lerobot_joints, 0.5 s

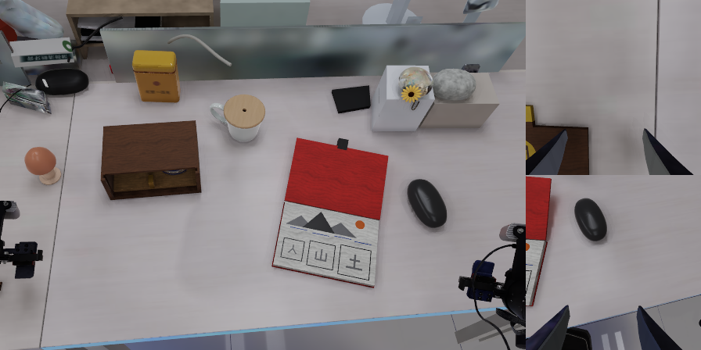R joints -38 55 51 -49 -18 -21, 233 -430 169, 63 -14 -77, -21 -98 0, 59. L joints 21 94 63 -45 4 19, 320 403 52, 23 2 -97, -1 -100 -2, 68. Camera 30 15 865, 49 -9 -86, -7 -100 7
{"right_j1.pos": -38.0, "right_j2.pos": 54.9, "right_j3.pos": 50.9, "right_j4.pos": -48.8, "right_j5.pos": -18.2, "right_j6.pos": -21.4, "right_grip.pos": 68, "left_j1.pos": 21.4, "left_j2.pos": 93.7, "left_j3.pos": 63.0, "left_j4.pos": -45.4, "left_j5.pos": 3.7, "left_j6.pos": 18.6, "left_grip.pos": 78}

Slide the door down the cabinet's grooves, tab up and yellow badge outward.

{"right_j1.pos": -38.0, "right_j2.pos": 54.9, "right_j3.pos": 50.9, "right_j4.pos": -48.8, "right_j5.pos": -18.2, "right_j6.pos": -21.4, "right_grip.pos": 68, "left_j1.pos": 30.0, "left_j2.pos": 108.9, "left_j3.pos": 84.1, "left_j4.pos": -64.8, "left_j5.pos": -0.1, "left_j6.pos": 28.9, "left_grip.pos": 78}
